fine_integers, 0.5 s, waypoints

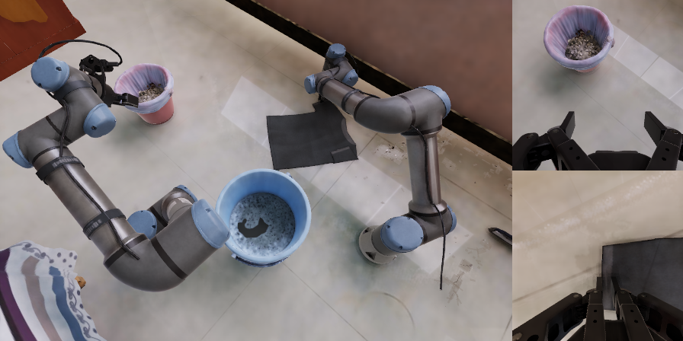R 758 -279 24, 0 0 -100, -90 -43 0, 14. L 374 507 426, 46 -1 -89, -1 -100 1, 88. Camera -203 29 1126, 43 2 -90, 3 -100 -1
75838,-27938,2399,-26578,16723,-8,1373,37407,50723,42573,30403,-85,7406,8757

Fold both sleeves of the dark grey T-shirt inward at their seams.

75388,-28036,4275,-26289,17200,1,42,37407,50725,42577,30404,-85,7407,8760
